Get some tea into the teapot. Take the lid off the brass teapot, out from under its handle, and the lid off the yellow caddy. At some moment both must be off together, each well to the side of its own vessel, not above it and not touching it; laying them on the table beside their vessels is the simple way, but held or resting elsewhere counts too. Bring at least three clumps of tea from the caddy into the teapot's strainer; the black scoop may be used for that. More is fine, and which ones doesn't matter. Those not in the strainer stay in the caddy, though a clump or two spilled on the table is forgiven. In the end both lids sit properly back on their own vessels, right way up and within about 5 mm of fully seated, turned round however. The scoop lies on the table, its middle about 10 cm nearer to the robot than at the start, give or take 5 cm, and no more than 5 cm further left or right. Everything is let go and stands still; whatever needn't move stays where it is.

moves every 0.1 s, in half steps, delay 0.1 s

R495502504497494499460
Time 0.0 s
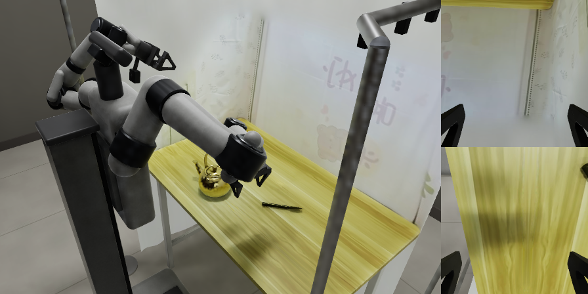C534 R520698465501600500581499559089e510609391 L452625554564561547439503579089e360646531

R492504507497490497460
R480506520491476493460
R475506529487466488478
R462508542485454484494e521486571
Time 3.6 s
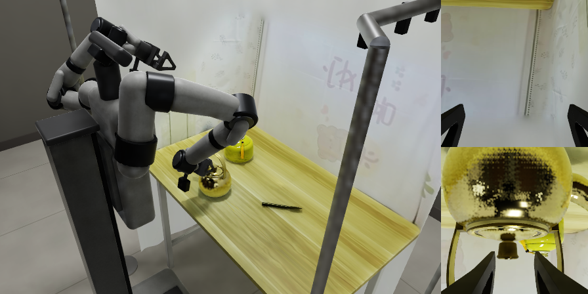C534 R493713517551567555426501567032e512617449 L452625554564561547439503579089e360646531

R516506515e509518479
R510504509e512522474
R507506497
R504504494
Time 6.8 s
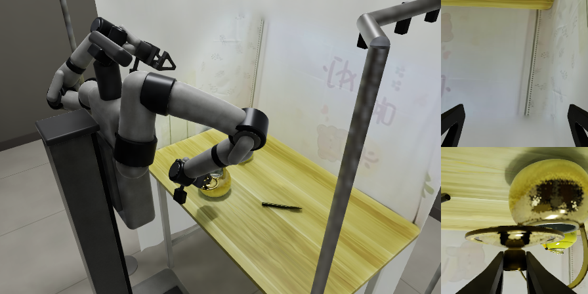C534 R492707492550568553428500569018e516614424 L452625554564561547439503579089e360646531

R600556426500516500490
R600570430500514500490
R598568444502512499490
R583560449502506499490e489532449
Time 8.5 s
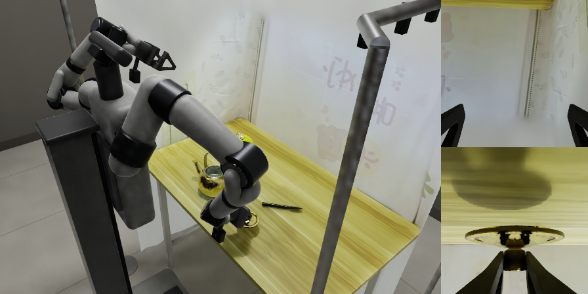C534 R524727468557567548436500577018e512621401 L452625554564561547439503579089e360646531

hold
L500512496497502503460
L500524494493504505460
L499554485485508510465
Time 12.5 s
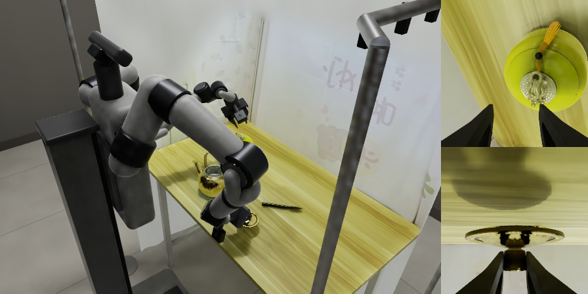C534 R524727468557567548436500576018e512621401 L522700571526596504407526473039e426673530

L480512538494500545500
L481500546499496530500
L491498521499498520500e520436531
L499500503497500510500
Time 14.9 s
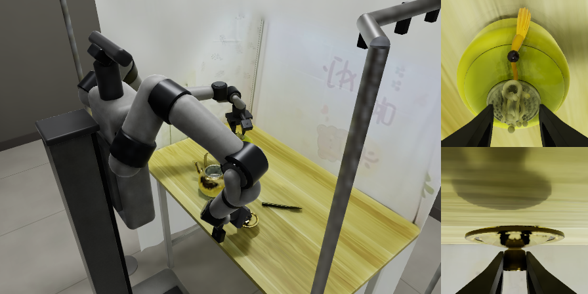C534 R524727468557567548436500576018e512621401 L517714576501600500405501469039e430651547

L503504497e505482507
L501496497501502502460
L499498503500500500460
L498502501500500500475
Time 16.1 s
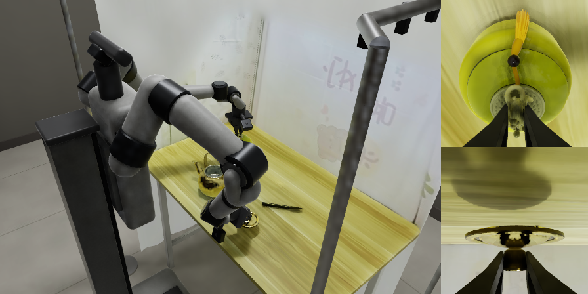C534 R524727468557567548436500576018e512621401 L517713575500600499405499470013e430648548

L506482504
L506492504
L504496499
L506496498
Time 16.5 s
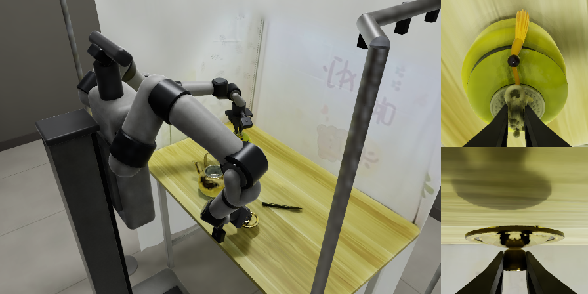C534 R524727468557567548436500576018e512621401 L517710576501600500405501470013e430645549

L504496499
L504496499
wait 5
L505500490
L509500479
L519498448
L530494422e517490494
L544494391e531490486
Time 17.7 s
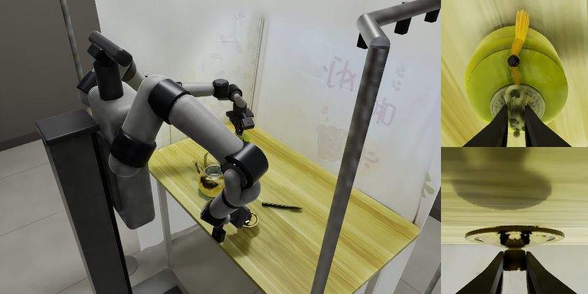C534 R524727468557567548436500576018e512621401 L519711569500600500405500468013e432645548

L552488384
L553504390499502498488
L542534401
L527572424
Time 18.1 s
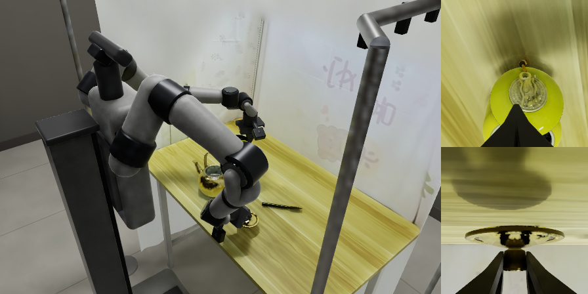C534 R524727468557567548436500576018e512621401 L530710548502600500405502469000e437645545

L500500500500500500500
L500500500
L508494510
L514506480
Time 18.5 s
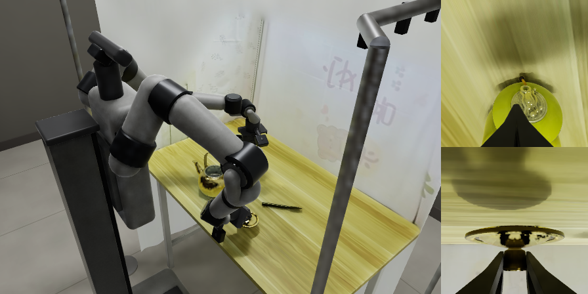C534 R524727468557567548436500576018e512621401 L532712546503600501405503468000e440647542

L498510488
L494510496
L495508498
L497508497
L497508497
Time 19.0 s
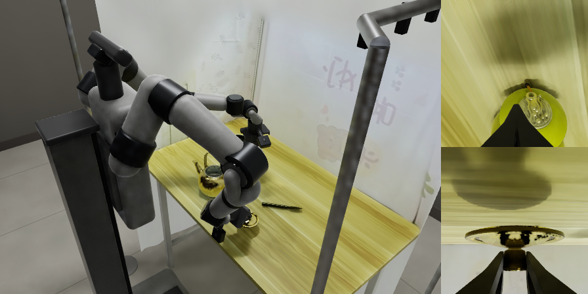C534 R524727468557567548436500576018e512621401 L532713545503600500405503469000e441648542

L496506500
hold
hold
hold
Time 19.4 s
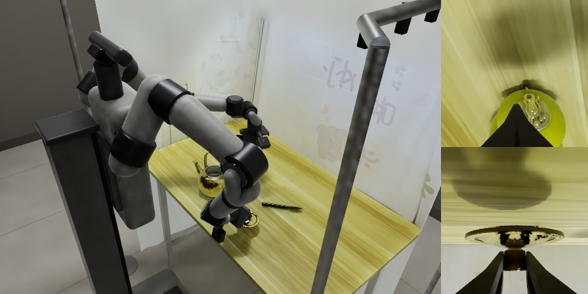C534 R524727468557567548436500576018e512621401 L532714545502600500405502469000e441648541

hold
L498502501504502500538
L496504501510502503538
L487510501524504508529
L482512505535504513508e521472494
L480516497544506515500e533466485
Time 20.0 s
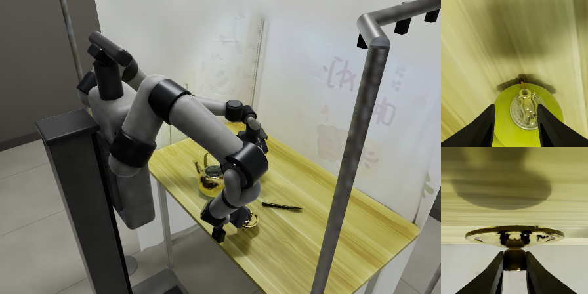C534 R524727468557567548436500576018e512621401 L529717545497599513404501471036e442647541

L481512507552506514500
L486510508547506512500
L489512506540504510500
L497506508528502506500
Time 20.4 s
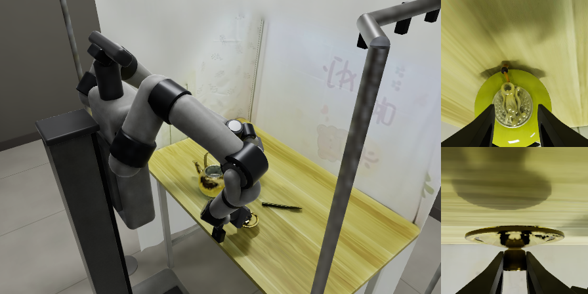C534 R524727468557567548436500576018e512621401 L523722547488587548403499476037e448643536

L501502504517500504500e531482475
L505498502507498502500e522480485
L509494501
L508492499
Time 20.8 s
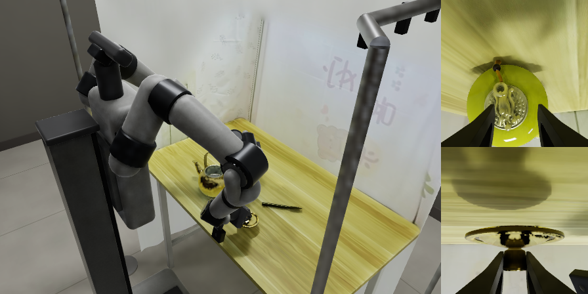C534 R524727468557567548436500576018e512621401 L522723547485582555403498477037e452642532

L504494500
L504494500
L504494500
L504496500
hold
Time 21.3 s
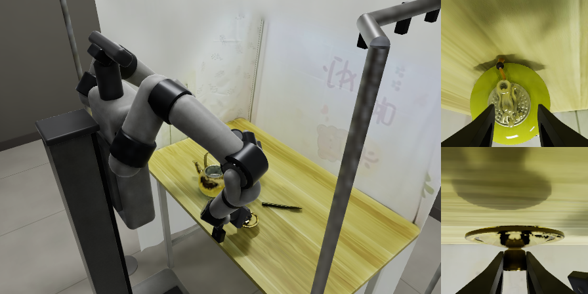C534 R524727468557567548436500576018e512621401 L523723547485582555403498476037e452642532

hold
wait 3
L500506511
L501510521501498497500
L497518527
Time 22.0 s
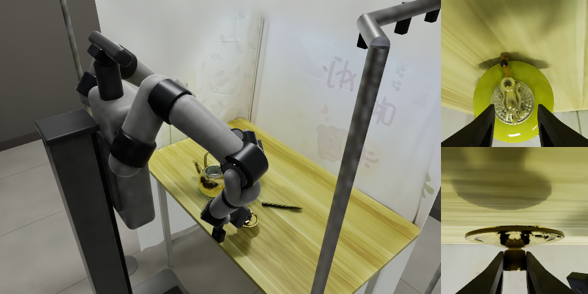C534 R524727468557567548436500576018e512621401 L524722549486582555403500475037e453642532

L497524527502500499500
L494522517e506498493
L494516507e508492493
L499506496
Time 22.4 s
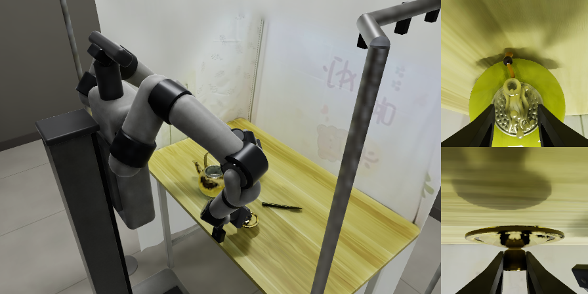C534 R524727468557567548436500576018e512621401 L523726554486582555403501474037e453643531

L503500497
L499504498501502502463
L496504500501500502463
L497504497499502503478
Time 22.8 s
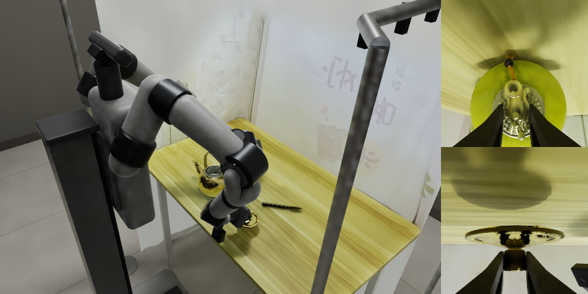C534 R524727468557567548436500576018e512621401 L524726554487582556403502474018e454642531

L495504498499502503487
L496504500501500502487
L497504499501500502487
L500496496
L503488490
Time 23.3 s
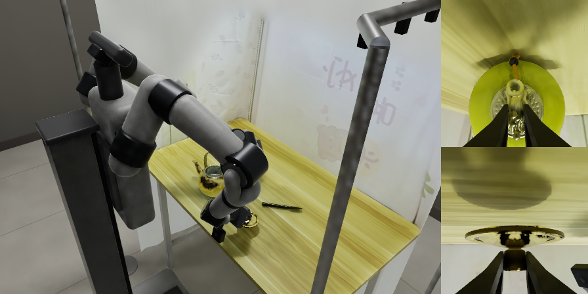C534 R524727468557567548436500576018e512621401 L524726553487582556403502475013e454642531

L504482481
L505476479
L509480484
L507488495
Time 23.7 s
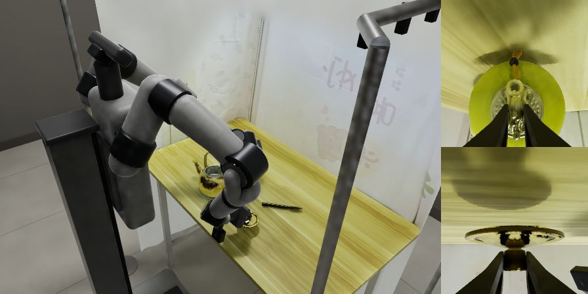C534 R524727468557567548436500576018e512621401 L524723551486581556403500475013e454641531

L504496499
L503496497
L503496497
L502498499
L504498499
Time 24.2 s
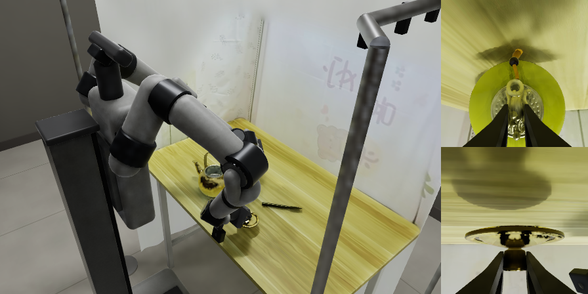C534 R524727468557567548436500576018e512621401 L524723551485581556403500475013e454640531

hold
hold
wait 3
L501498497493500498490
L500496496488498496490
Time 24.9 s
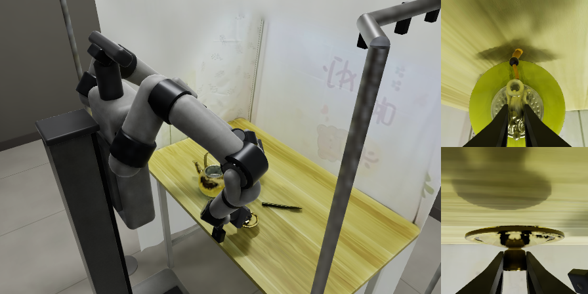C534 R524727468557567548436500576018e512621401 L524723550485583555403500474013e454640532

L503494492476496492490
L505498490464496490490
L508502486452494486490
L506508481445494484490
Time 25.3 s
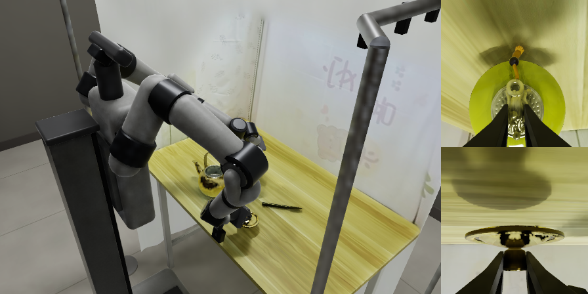C534 R524727468557567548436500576018e512621401 L527721546491594532405501470013e449640536

L503516480444492483490
L503522480444492481490
L505524479443492479490
L505524479443494479490
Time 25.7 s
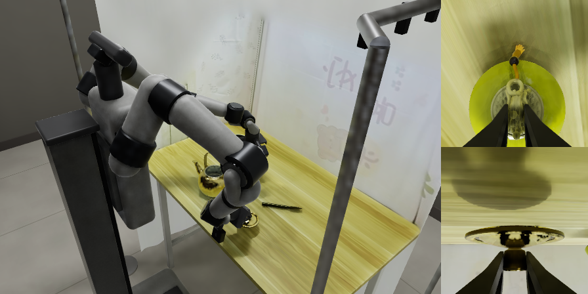C534 R524727468557567548436500576018e512621401 L530722541505599491407502464013e442645542

L505528479444494481490
L504530481445492480490
L501536487458492484490
L503536480467496487490
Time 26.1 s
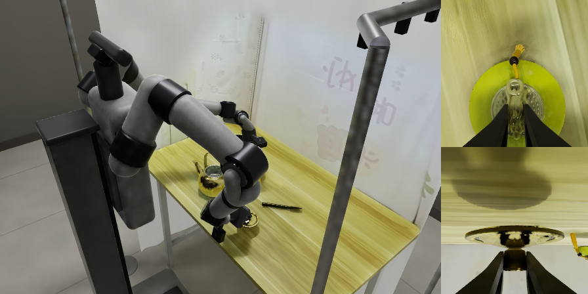C534 R524727468557567548436500576018e512621401 L532726539520588457409501459013e438653541

L507532478479500491490
L508528482492500495490
L507518491
L507512495
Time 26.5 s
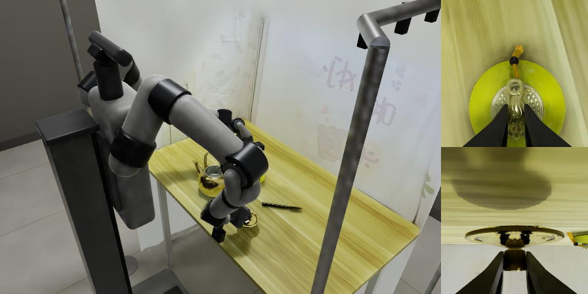C534 R524727468557567548436500576018e512621401 L532732535523583449409500459013e438657539

L502508499
L500506500
L500502500499500498525
L502502499499500498525
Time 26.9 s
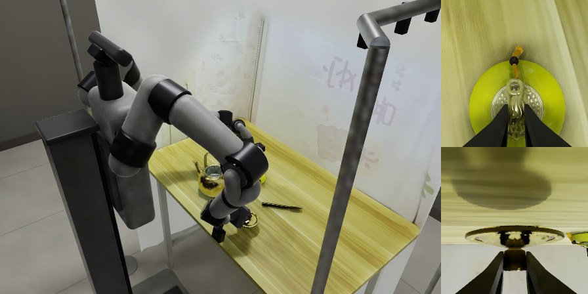C534 R524727468557567548436500576018e512621401 L533733536523583449409500458015e439657538

L500502500499502498520
L499504498
L498504501
hold
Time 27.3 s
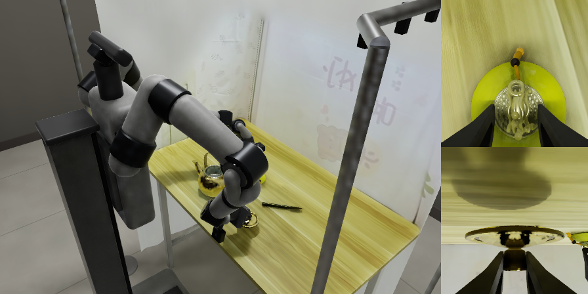C534 R524727468557567548436500576018e512621401 L533733536524582449409501459036e439657538

hold
hold
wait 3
L500490500505500502500
L498480501508502503500
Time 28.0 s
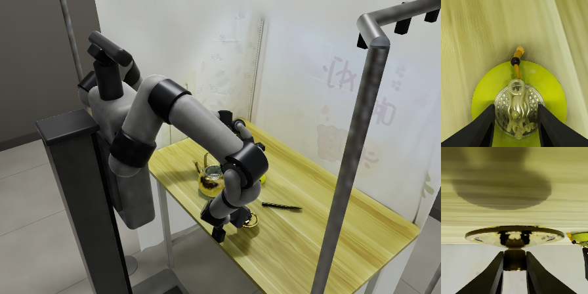C534 R524727468557567548436500576018e512621401 L533733536524583449409501459036e439657538

L493460515517504506500
L489438534525504510500
L478430566533508513533
L469434589538510516533
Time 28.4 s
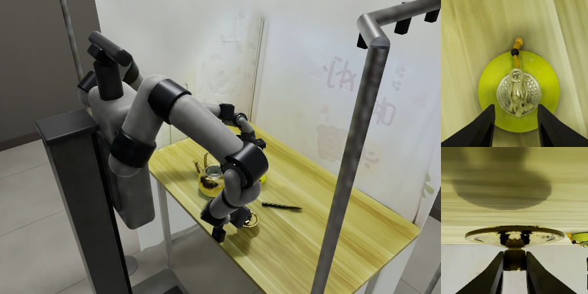C534 R524727468557567548436500576018e512621401 L531723541517591462407502463050e437650543

L460452609543508518520
L459464612542508516500
L463478595537508514500e490470514
L467488581530506512500e493480509
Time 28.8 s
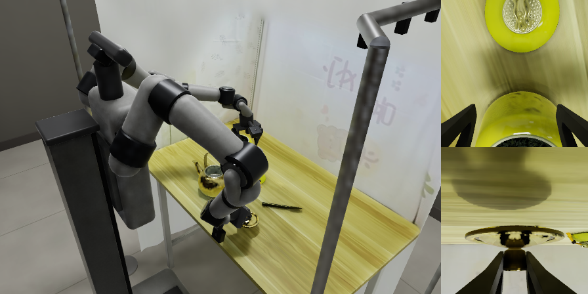C534 R524727468557567548436500576018e512621401 L526715559507599486405502469069e436641547

L476496554520504507500
L481500535513504506500
L486502520506502504500
L490504508
